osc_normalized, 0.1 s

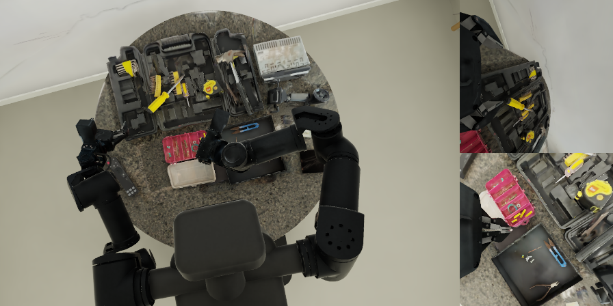R 291 2 98, -1 0 -100, -51 -86 1, 2. L 460 324 144, 77 -24 -59, -28 -96 2, 107. Camera 194 -41 1270, 7 -2 -100, -18 -98 0

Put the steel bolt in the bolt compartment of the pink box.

[0.044, 0.079, -0.002, 0.003, 0.001, 0.108, 1.00, 0.000, 0.000, 0.000, 0.000, 0.000, 0.000, -1.00]
